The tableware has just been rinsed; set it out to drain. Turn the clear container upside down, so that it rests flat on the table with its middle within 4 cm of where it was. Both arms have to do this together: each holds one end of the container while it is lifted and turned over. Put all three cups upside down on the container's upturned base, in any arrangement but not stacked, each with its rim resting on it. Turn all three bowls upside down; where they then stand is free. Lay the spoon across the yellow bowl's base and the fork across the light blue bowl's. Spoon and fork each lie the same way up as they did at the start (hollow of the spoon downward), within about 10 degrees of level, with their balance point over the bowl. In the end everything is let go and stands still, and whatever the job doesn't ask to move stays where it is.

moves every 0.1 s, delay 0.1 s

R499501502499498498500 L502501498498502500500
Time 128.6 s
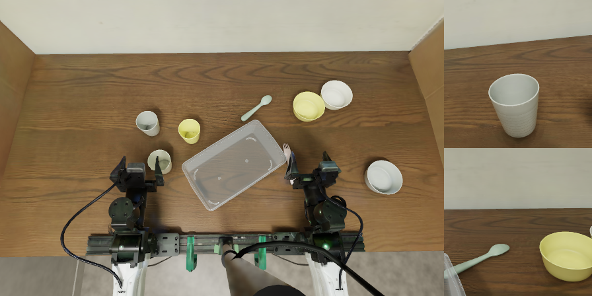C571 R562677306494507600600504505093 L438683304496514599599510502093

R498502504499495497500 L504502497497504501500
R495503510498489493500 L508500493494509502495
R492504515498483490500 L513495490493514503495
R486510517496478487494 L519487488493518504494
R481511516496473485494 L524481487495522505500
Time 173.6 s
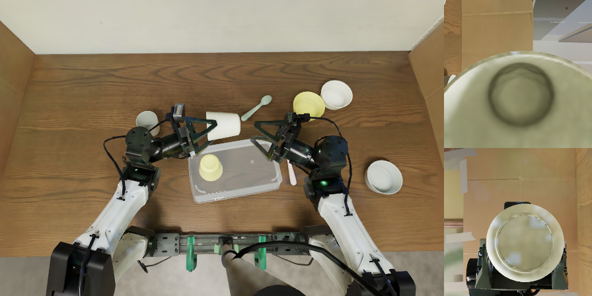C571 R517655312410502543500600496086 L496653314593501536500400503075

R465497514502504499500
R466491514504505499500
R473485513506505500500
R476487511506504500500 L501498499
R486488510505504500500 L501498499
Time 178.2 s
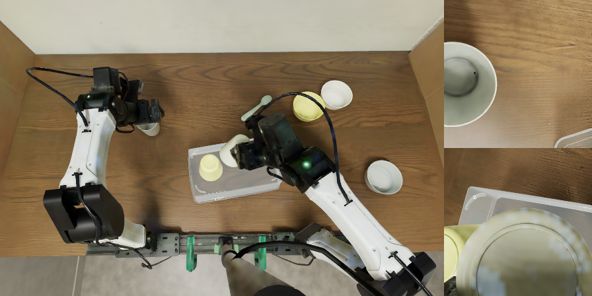C571 R512672305454581535586532540062 L440686340520591537598478501092

R504508501505498485490 L477528505495498517500
R503508500504498487490 L481528504496499514500
R501508498504498488490 L484530502496499513500
R502506499503499490490 L487531497494499511500
R501506498503499491490 L490534491492498508500
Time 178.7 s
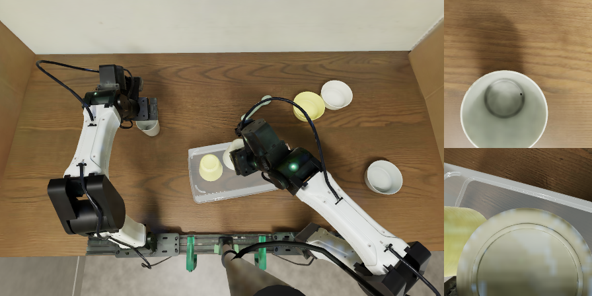C571 R512675303466586537587515546062 L434689345505591540600494500092

R500506498502499492490 L492535488491498506500
R499507497502498492490 L494535488491498504500
R499507497501498492490 L495534488491498504500
R500505498501499494490 L496531488491499503500
R500505498501499495490 L496529488491499503500
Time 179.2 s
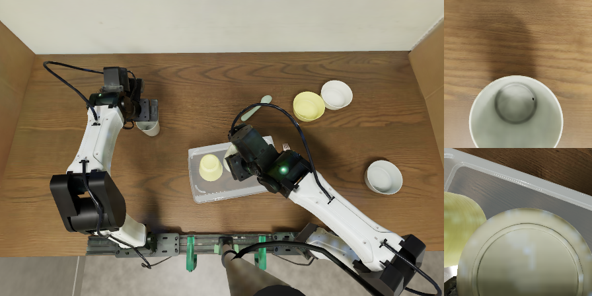C571 R511677301473588538586505551062 L433692345502592539600498501092

R499505498501499495490 L496527488492499502500
R499505498501500495490 L496526488492498502500
R500503500500501497490 L496525488492498502500
R502502501 L496525488492498502500
R502501501 L497521490493499501500
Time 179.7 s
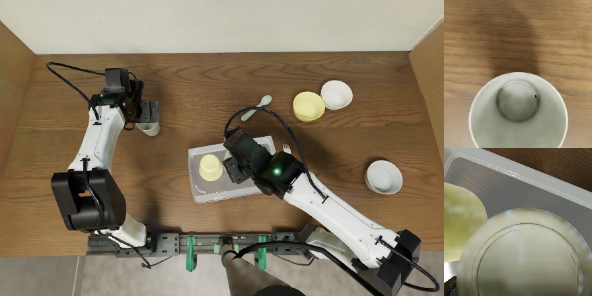C571 R510678300476589538585501552062 L433696344501593536600499501092

R502501501 L498512494496499501500
R502501501 L499504497
R502501500
hold
hold
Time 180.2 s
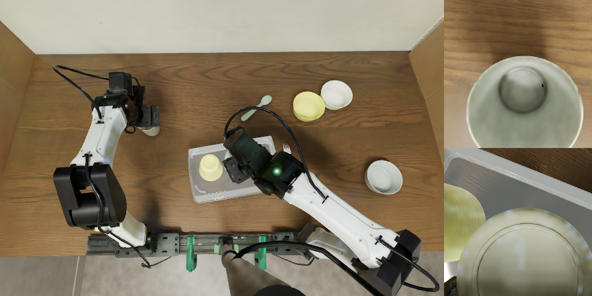C571 R510678301477589539585500552062 L432699342499595533600500502092

hold
hold
R502506499499500499490 L502507501499500500500
R504510498 L502515501497500500500
R507519496497500497490 L502526501497500500500
R509528493495499496490 L501535501
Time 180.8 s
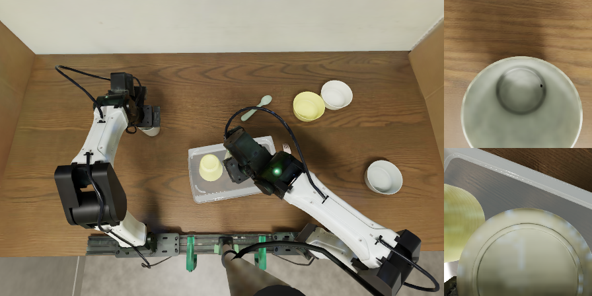C571 R511679300477590538586500552062 L433702343499595532600500501092

R509531493496499496490 L500532499
R507529495497499497490 L500526498
R505523496497499498490 L500514499
R505519497 L500506500
R505517497498499498517 L500502501500499499460
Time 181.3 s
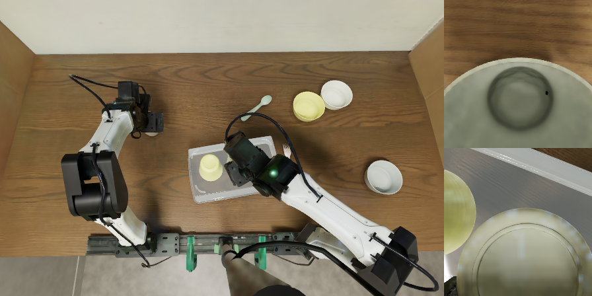C571 R512685299479591537586499552062 L433711342499595530600500501092

R506516496497499498517 L500502502500499499460
R506516495497499498515 L500502502500499499460
R505512496497499498500 L500502502500499499460
R505512496497499498500 L500502502500499499460
R505511497 L500502501
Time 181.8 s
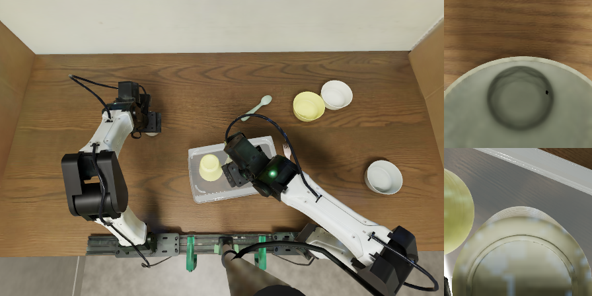C571 R512686299479591536586499552077 L433711342499595530600500502075

R503500498 L500502501
R499488500 L499502501
R496472502 L499490502
R491456508502499503500 L500477502501500500490
R490457509503499504500 L500464504
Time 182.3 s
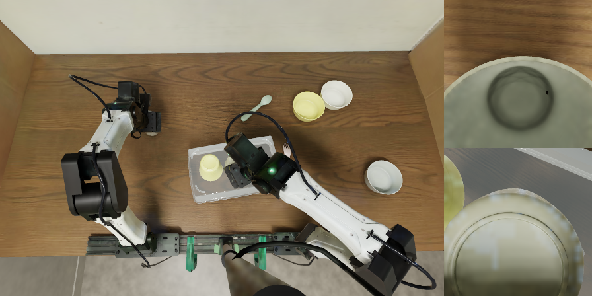C571 R514683298483593533586498552077 L433711341500596528600500502075

R492468507502499503500 L499455509505500501490
R494478505 L499449514508500501490
R495482504 L499451513509500501490
R495484503 L499457511508500501490
R496486502501499503500 L499457510509500501490
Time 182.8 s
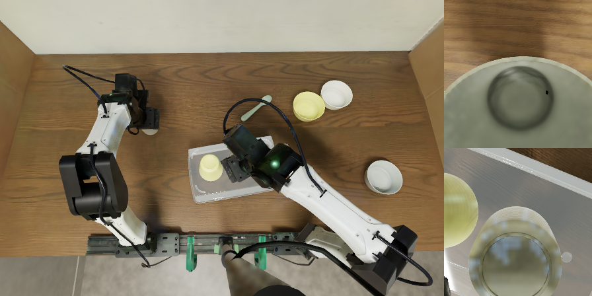C571 R512676300482592534586498552077 L433704342500597525600500502075

R496489502 L499458509509500500490
R497490501 L499458508509500500490
R497490501 L499458508509500501490
R497490501 L500458508509500501490
R497492501 L499459508509500501490
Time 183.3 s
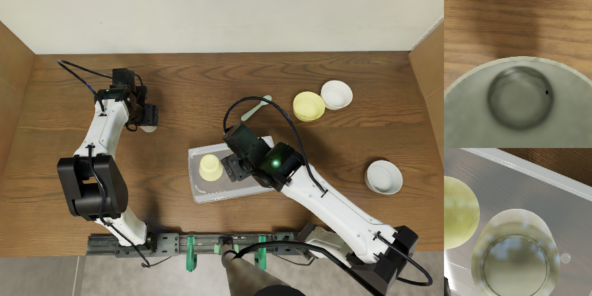C571 R512674301481592534586498552077 L433700342500597525600500502075

R498495501 L499459508509500501490
R499497500 L499462507509500501490
L499465506509500500490
L499467505509500500490
L500468505508501500490
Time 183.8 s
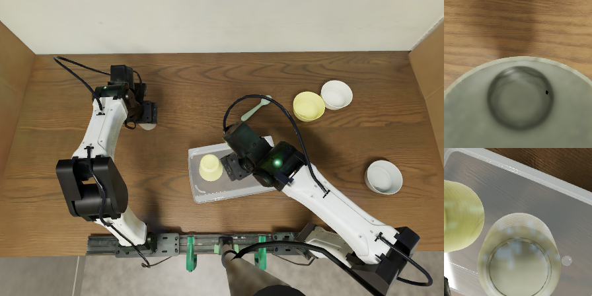C571 R511673301480592534585499552077 L433698343500597526600500502075

L500468505508501501490
L500468505508501501490
L499473505508501501490
L499483503505500501490
L500495501
hold
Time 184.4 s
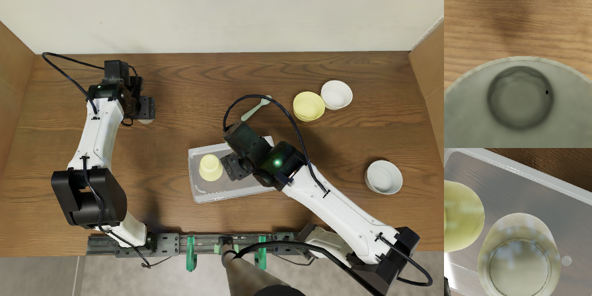C571 R511673301480592534585499552077 L433689344499594533600500502075

L500503499
L500503499
L500502499
L500502499
L500502500
L500502500
L500502500
L500502500
L499502500
L499502500
L500502500
hold
L499502500
L500502500
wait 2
R501499501500501502500 L503500498499500497490
R501498501499502505500 L507498496499500494490
R502495503498504512500 L517492492500500488490
R503492504496506518500 L527486490501500481490
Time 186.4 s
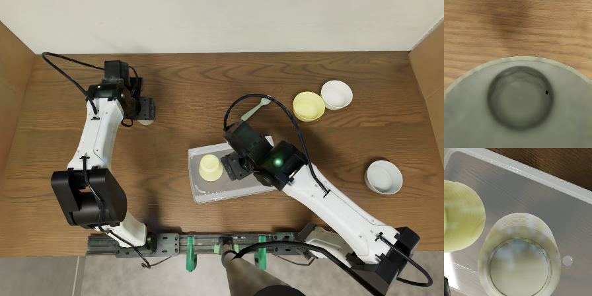C571 R511672302477591534586503551077 L434690343502595531600498502075

R504492502495507522500 L535480486502500476490
R504497498492506523500 L539473483503500473490
R503500497490506524500 L541470480503499471490
R501500497490505525500 L542473477502499470490
R500499496490505526500 L542478475500499469490
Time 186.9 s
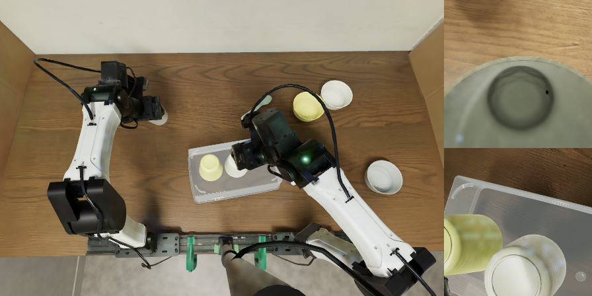C571 R514667306454582535586531541077 L446682339528590534595470501075

R500498495489505527500 L542479474499500469490
R500497495489505527505 L541477476499500469490
R499496495489504527505 L542474477500500469490
R499496495489504527500 L542473477500500468490
R499496495489504528500 L543473475500500468490
